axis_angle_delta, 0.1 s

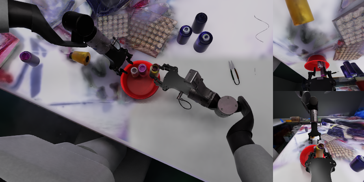R 393 -106 130, 16 97 -17, 99 -16 0, 33. L 381 9 95, -6 -50 -87, 99 -13 1, 36. Camera 215 -142 856, 12 11 -99, 37 -93 -5

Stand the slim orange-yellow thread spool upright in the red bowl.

right rotation: -0.59 -0.04 0.80 0.1; gripper: 1.8
left position: -0.8 4.2 1.2; rotation: -0.18 0.06 0.98 5.7; gripper: 7.1
